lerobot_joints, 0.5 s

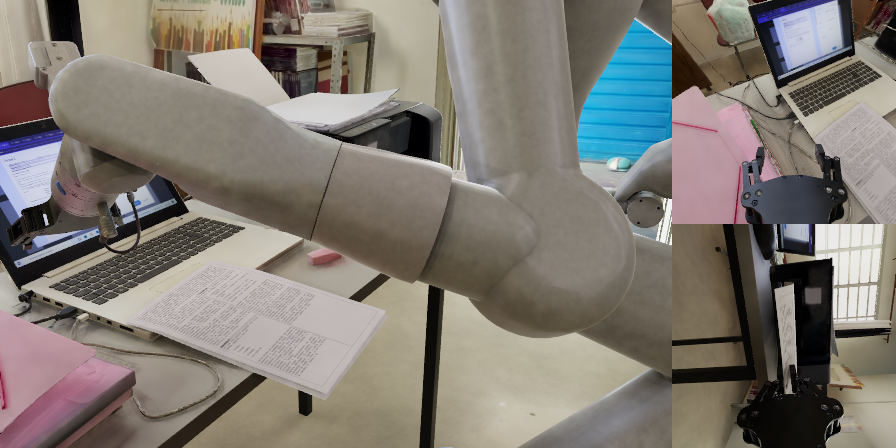R joints -54 8 26 -80 -96 -32 -62, 154 -359 43, 98 21 -7, 7 1 100, 9. L joints 24 29 -44 -110 -6 36 -64, 362 436 191, 76 -29 -58, -38 -93 -2, 71. Camera -229 812 443, 51 -78 -36, -84 -55 0
{"right_j1.pos": -54.3, "right_j2.pos": 8.3, "right_j3.pos": 25.7, "right_j4.pos": -80.2, "right_j5.pos": -96.3, "right_j6.pos": -32.2, "right_j7.pos": -62.2, "right_grip.pos": 13, "left_j1.pos": 23.5, "left_j2.pos": 29.3, "left_j3.pos": -43.7, "left_j4.pos": -109.7, "left_j5.pos": -5.9, "left_j6.pos": 35.9, "left_j7.pos": -63.9, "left_grip.pos": 100}

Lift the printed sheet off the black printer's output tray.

{"right_j1.pos": -69.9, "right_j2.pos": 12.1, "right_j3.pos": 26.9, "right_j4.pos": -82.6, "right_j5.pos": -93.8, "right_j6.pos": -33.8, "right_j7.pos": -70.3, "right_grip.pos": 0, "left_j1.pos": 27.1, "left_j2.pos": 34.3, "left_j3.pos": -42.7, "left_j4.pos": -109.9, "left_j5.pos": -11.6, "left_j6.pos": 33.1, "left_j7.pos": -65.2, "left_grip.pos": 100}
